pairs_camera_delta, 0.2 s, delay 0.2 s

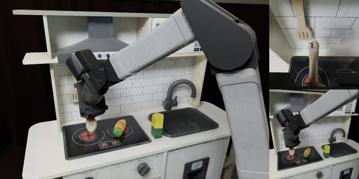R -144 86 652, -32 29 90, 93 -10 36, 18. Camera 412, 3 -93 -37

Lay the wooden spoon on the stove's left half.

position x=-7 y=+51 z=-7 rotation rx=-18.6 ry=+2.1 rz=-8.0 grip=-14
